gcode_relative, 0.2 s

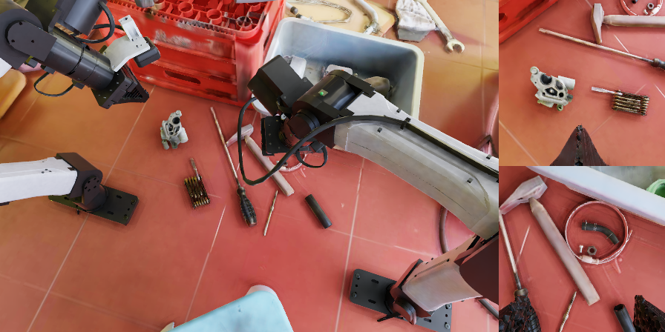R 204 -39 167, 33 14 -94, 37 -93 -1, 67. L 174 244 229, 29 -39 -87, -63 -76 14, 0. Camera -113 -59 728, 39 12 -91, 31 -95 1

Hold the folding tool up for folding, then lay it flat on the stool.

T1 G91 G1 X-18.2 Y19.0 Z-5.3 A0.2 B-0.6 C2.1 S68.4
